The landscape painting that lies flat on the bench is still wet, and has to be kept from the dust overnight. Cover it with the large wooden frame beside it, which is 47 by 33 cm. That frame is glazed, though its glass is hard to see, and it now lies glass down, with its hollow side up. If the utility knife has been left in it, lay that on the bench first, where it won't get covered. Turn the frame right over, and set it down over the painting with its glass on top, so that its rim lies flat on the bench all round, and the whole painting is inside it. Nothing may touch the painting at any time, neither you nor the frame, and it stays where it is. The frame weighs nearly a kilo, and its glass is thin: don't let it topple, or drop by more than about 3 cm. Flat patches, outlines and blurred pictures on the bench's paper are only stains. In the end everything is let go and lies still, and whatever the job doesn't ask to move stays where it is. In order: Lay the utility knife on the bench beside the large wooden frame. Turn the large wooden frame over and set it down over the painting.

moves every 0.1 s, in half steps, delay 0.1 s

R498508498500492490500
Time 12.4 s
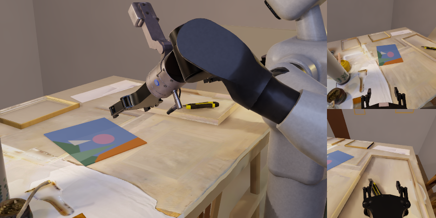C519 R546593620409528531532499595071e649617549 L483563435454559567583501556070e580559369

R495518495500486480500
R491524496499478467500
R488530492499472459500
R487530497501468457493
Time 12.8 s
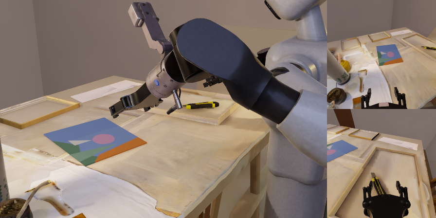C519 R545598618412544519519496598071e652611561 L483563435454559567583501556070e580559369

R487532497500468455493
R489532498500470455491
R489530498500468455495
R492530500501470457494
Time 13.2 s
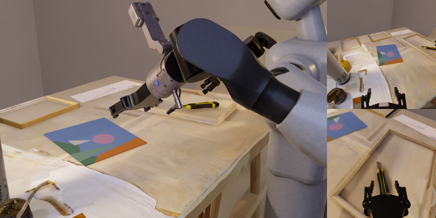C519 R542606616428569499494496600062e653594584 L483563435454559567583501556070e580559369

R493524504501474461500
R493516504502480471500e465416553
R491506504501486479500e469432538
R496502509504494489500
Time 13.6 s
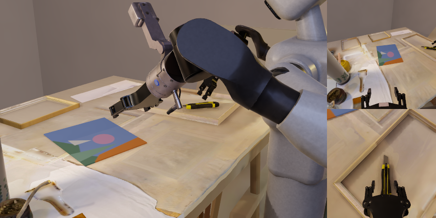C519 R541611614449585487477501597058e647577598 L483563435454559567583501556070e580559369

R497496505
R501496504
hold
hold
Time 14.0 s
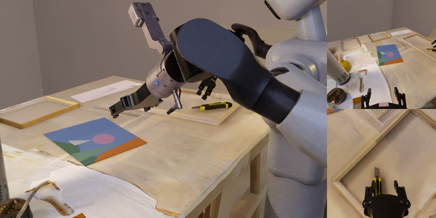C519 R540611615451586487475500597058e645573600 L483563435454559567583501556070e580559369

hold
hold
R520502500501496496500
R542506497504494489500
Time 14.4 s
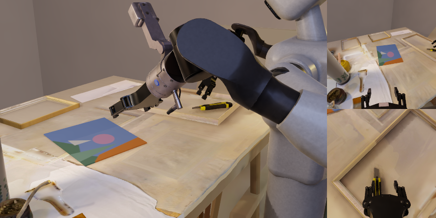C519 R541611615452587487474500597058e646572600 L483563435454559567583501556070e580559369

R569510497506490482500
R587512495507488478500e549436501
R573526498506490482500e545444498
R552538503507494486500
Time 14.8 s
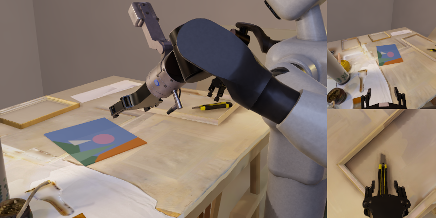C519 R554614614463592487468501595058e653565600 L483563435454559567583501556070e580559369

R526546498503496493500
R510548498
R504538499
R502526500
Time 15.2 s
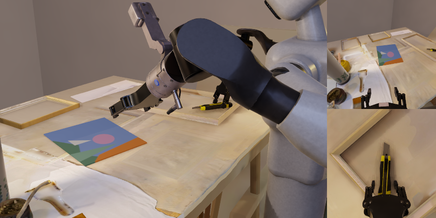C519 R559622614467594488465500594058e656562599 L483563435454559567583501556070e580559369

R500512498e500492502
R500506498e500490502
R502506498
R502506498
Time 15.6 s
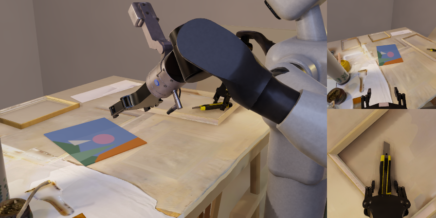C519 R559623614467594488465500594058e657562599 L483563435454559567583501556070e580559369

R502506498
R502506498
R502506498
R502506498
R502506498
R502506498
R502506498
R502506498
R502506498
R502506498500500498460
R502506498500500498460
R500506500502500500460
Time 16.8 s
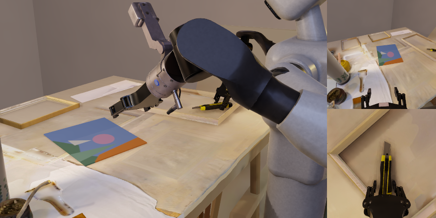C519 R559623614467594487465501594042e657562599 L483563435454559567583501556070e580559369

R500506502502500500465
R500506502500500498465
R500506502500502498465
R500488502
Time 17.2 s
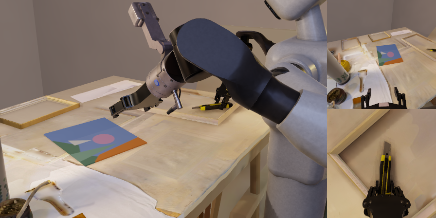C519 R559623614467594487465501594035e656562599 L483563435454559567583501556070e580559369

R500470502
R498456498
R498452500
R498470500
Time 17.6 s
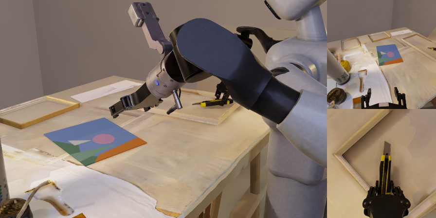C519 R559618614468594487466501594035e656561600 L483563435454559567583501556070e580559369

R498488502
hold
hold
R512482489500492500490
R526466480500486500490
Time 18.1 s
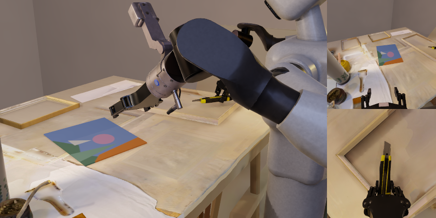C519 R560615614468594487465501594035e657559599 L483563435454559567583501556070e580559369

R551466462502476502490
R570474447502466502490
R593492438502458500490
R602502432502454498490
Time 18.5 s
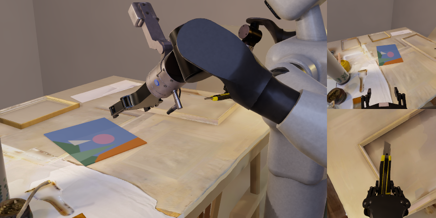C519 R570609605470593481446500584035e666550595 L483563435454559567583501556070e580559369

R599518437501460496490
R589526441502464498490
R563546459500478498490
R539562473500490498490
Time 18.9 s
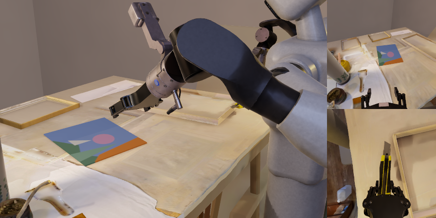C519 R587612593476594474425499566035e677535586 L483563435454559567583501556070e580559369

R519562485
R512552489
R503536495
R501526496
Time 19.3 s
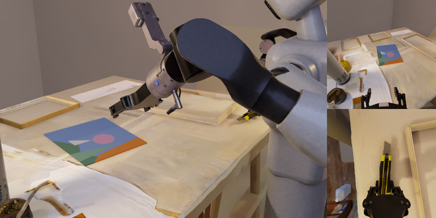C519 R591623590478594474423500564035e678533585 L483563435454559567583501556070e580559369

R500514498498500500519
R500506498498500500519
R500504498500500498518
R501506496500500498506
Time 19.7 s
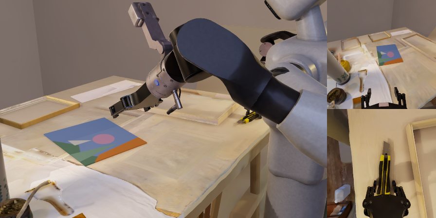C519 R591625590477594474423499564050e678534586 L483563435454559567583501556070e580559369

R503504495e496492501
R503504495
R503504495
R503504495
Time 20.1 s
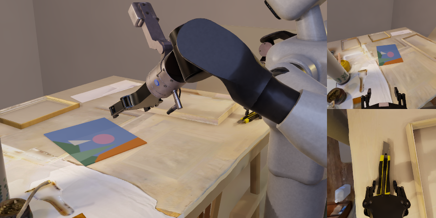C519 R591625590477594474423499564053e677533586 L483563435454559567583501556070e580560369

R503504495
R503504495
R503504495
R503504495
R503504495
R503504495
R503504495
R503504495
R503504495
R503504495
R503504495
R503504495
R501482496 L499504523510502500500
R499462496 L500510545522504499500
R475438508500508502500 L500516572534508498500
R456430512501514504500 L499520586543510499500
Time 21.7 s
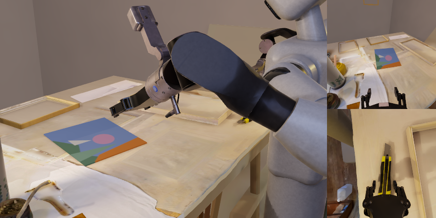C519 R591620590479594473424501565053e677533586 L482564441456552573584495554070e580564370

R420434518502522508500 L499522598546512496500
R394444522500530510500 L500522602546512494500
R377452519498534511500 L499522607545512492500
R373456520498536511500 L500522611545514490500
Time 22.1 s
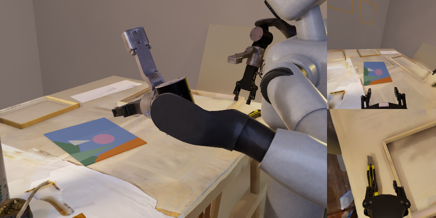C519 R576609594471593478438499578053e672542591 L481568460462526589587477544070e576573372

R369468517497536513500 L499522613542512487500
R367480517497536513500 L497522613538512485500
R367494517499538513496 L495520616533510480500
R367500517499538513500 L495518616527508475500e405512515
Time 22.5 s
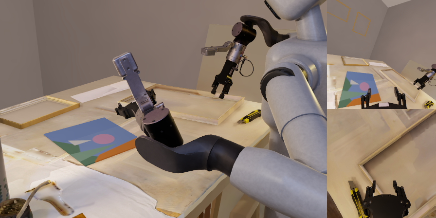C519 R551605599460591487462496592053e655559600 L480571482470502595586458528070e564578373

R371504521498536509493 L495512616519504473494e400504518
R363500539502544508495e397442523 L493508614512500471494
R352502543504550507494e376474515 L495502614500498465495
R344504543504552507500e362502504 L497498613494494462500
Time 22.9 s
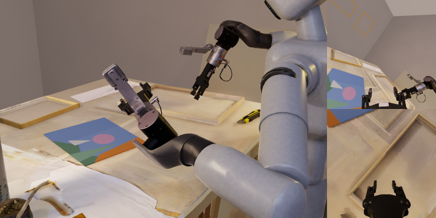C519 R529607601452588494484497599046e638557604 L477574505469496595574437522065e544578377

R340508538502552508495e353518492 L500488609488490466500
R341512529500550508500e350520478 L503486604484488465500
R349514523498548509495e355514467 L504476610485484462500e421606630
R365512518498542509500 L513466622485482462500e416610673
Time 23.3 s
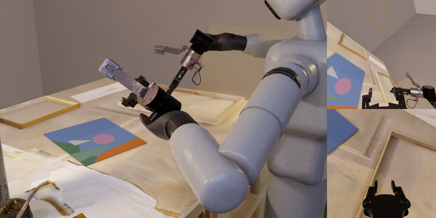C519 R501608609448585512518497598041e613559602 L475577523460516590551422536064e525578390

R382508520499536506494 L522462628491484469495e422584694
R389508517499532506500 L526464627496484474495
R413504513499526506500 L530478624502486481495
R436502508499520504500 L533486620506490488500
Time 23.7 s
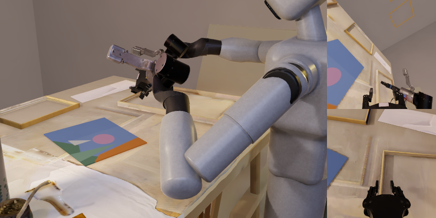C519 R478611613449582525542499591035e591560593 L477573546453532582527417548060e513594423

R468498505500510502500 L535500609511494493500
R488496501 L535504601514498497500
R498498502 L528510578510500498500
L521506557508500500500
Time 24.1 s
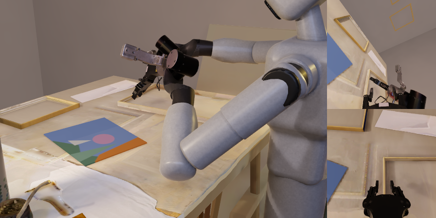C519 R472611614450582528548500588035e583559587 L483573567450528582522412543058e512597444

R498498498e498488500 L508502529e516512525
R498498498e498488500 L505502511e511510512
R498494502
R498494502
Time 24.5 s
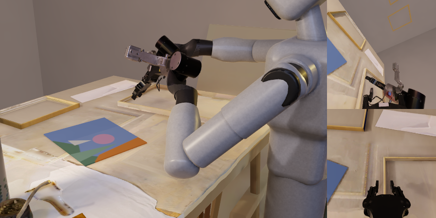C519 R472611614450582528548500588035e583558588 L485573572450525583522411540058e515599450

R498496500
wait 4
R500518500
R502538500
R506558499
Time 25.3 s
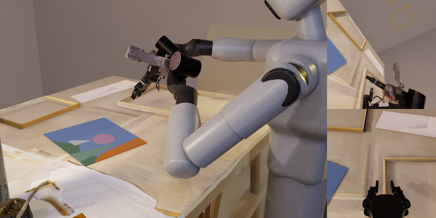C519 R471612614449581528548500588035e583559588 L485573572450525583522411540058e515599450

R504562501
R504548501
R504534499
R502516498
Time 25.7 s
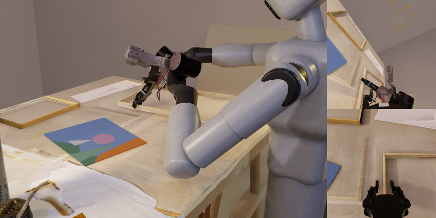C519 R472622614449581528548500588035e584562587 L485573572450525583522411540058e515599450

R502508498
hold
hold
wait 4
R500502500500500500465
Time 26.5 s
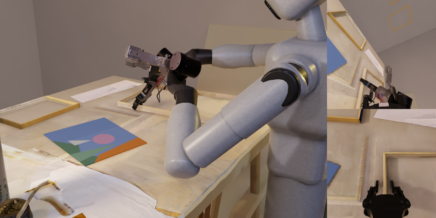C519 R472623614449581528548500588035e584563587 L485573572450525583522411540058e515599450

R500502500500500500465
R500500500498500500476
R500498500498500500494
R500500500500500500494
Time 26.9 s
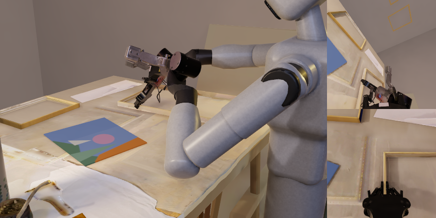C519 R472623614449582528548500588007e584563587 L485573572450525583522411540058e515599450

R500498500500500500494
R498476498493500504494
R497454497487500507494
R493420497478500513494 L507506511
R491400496475500518494 L513512520
R488388494472500521494 L524520534
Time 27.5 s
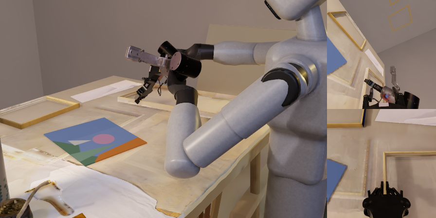C519 R473615613446582519548511587007e586560589 L485574573450525583522411540058e515599451

R488384492470500521494 L526524541
R491386498470500521494 L528526545
R493392504472500521494 L526522541
R495414505477500515494 L522516532
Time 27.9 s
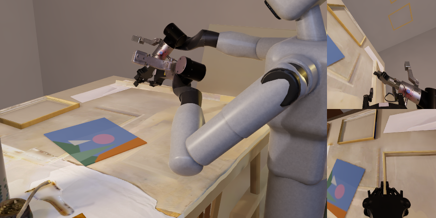C519 R472597612437578502546534582007e589556592 L490579581450525583522411540058e518600456

R495430503483500514494 L516510525
R496458501492500508494 L507504513
R496474501497500505494 L503500505
R496482501
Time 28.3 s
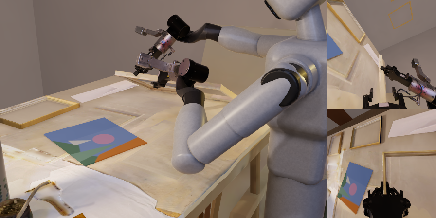C519 R472588613433574495544545578007e590553593 L492581585450526583522411540058e519601459

R496482499
R496484499
R496484499
R496484499
R496484499
R496484499
R496486499
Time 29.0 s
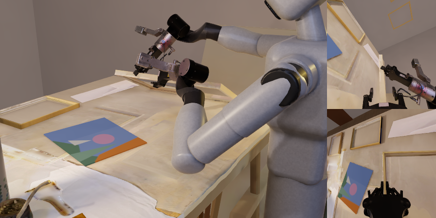C519 R472588613433574495543545578007e590553593 L492581585450525583522411540058e519601459

R498490498
R498496498
R500496498
R500496498
hold
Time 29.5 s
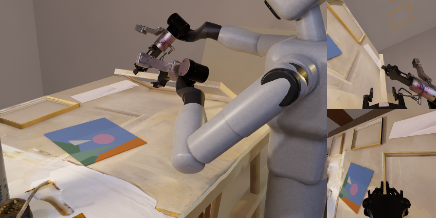C519 R471586613432573495543545578007e590553593 L492581585450525583522411540058e519601460

hold
hold
L509508514
L517516529500496500500
L528524545500496498491
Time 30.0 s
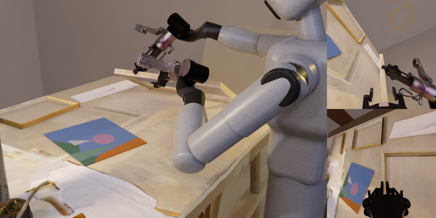C519 R471586612432573495543545578007e590553593 L493581586449525583522411540058e520601461

L534528552500498498491
L529526547500498500492
L523524540
L517518529e499486521
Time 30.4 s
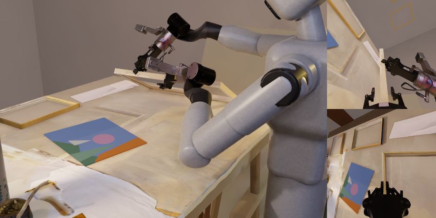C519 R471586612432573495543545578007e590553593 L498586595447525581521411540048e524601468

L513512522e490484512
L504504509498500500460
L503504505498502500460
R499502494 L505504503500502500465
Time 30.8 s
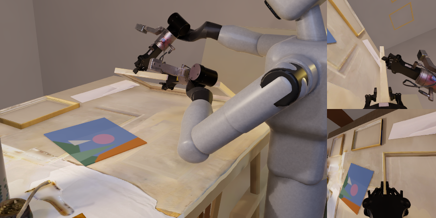C519 R471586613432573496543545578007e590553593 L500587599447524581521411540029e524599471

L502510500498502498479
L504510499498500498479
L504508499498500498479
L504508499
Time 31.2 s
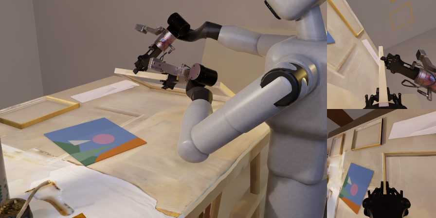C519 R471586613432573495543545578007e590553593 L500587599447524581521411540022e523598471

L504508501
L504508501
L504508501
L504508501
L504508501
L502508502
L502508502
L504508501
L504508501
L504508499
L504508499
L502508502
R500500498500500500524 L502508502
R500500498500500500524 L504508501
R500500500500500500519 L504506501
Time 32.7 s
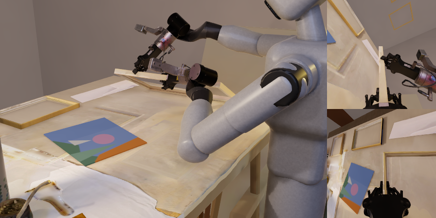C519 R471586612431573495542546578018e590553593 L499588599447524581521411540022e523598471

R507508511 L504504501
R507510515 L504504501
R507510515 L504504501
R507510515 L504504501
R519486529503502497500 L504504501
R530462544506502499500 L504504501
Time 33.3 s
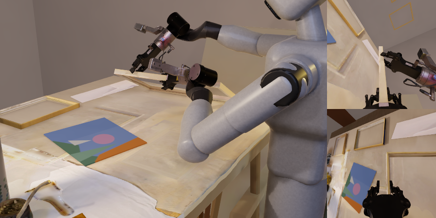C519 R471584611431572493541547578030e591552594 L499588599447525581521411540022e523598471

R563460570515502503500 L504504501
R591476584522498507500 L504502499e483488498
R618498597529496510500 Le481484496
R633514599531496510500 L498496500
